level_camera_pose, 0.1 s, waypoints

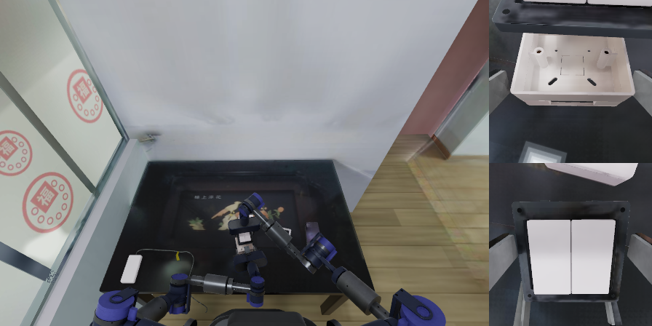R -32 1226 592, -2 99 13, 99 0 16, 83. L -28 1276 525, -18 67 72, 97 1 23, 90. Camera 1316, -2 74 67, 100 3 0
R492807398498599513599500516083 L493819381482567572597501523090

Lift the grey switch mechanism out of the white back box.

R493807399498599513599500516068 L494817381482567572597501524090
